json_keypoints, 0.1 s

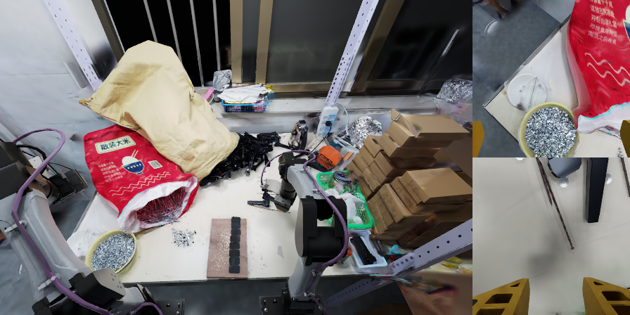R 336 -254 103, 5 -6 -100, 83 -56 7, 34. L 236 443 354, 46 41 -79, 67 -74 0, 93. Camera -91 -50 827, 69 -1 -72, -3 -100 -1
{"right": {"points": [330.3, -247.0, 222.2, 313.8, -239.0, 100.6, 358.5, -269.0, 104.6]}, "left": {"points": [180.9, 394.0, 449.3, 273.5, 400.9, 354.6, 198.0, 485.0, 354.3]}}

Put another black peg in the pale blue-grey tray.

{"right": {"points": [352.5, -215.2, 223.5, 330.5, -210.3, 102.6, 379.6, -232.2, 104.8]}, "left": {"points": [181.0, 394.1, 449.2, 273.7, 400.9, 354.6, 198.2, 485.0, 354.2]}}
